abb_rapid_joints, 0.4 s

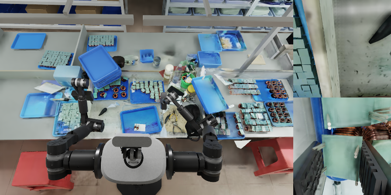R joints -53 73 47 -99 20 93 -48, 570 -203 43, 46 2 -89, 89 2 46, 27. L joints -124 -99 96 -109 7 145 -3, 483 427 167, -3 -1 -100, -3 -100 1, 80. Camera -107 -45 1378, 47 -1 -88, 1 -100 2
T_ROB_R: MoveAbsJ [-52.8,72.8,47.2,-98.6,20.2,93.2,-47.7], vmax, fine, tool0;
T_ROB_R: g_MoveTo 27.3;
T_ROB_L: MoveAbsJ [-123.9,-99.3,95.9,-109.1,6.9,145.3,-2.7], vmax, fine, tool0;
T_ROB_L: g_MoveTo 80.0;

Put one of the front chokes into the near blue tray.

T_ROB_R: MoveAbsJ [-51.2,73.2,48.4,-101.6,21.6,99.3,-45.7], vmax, fine, tool0;
T_ROB_R: g_MoveTo 22.3;
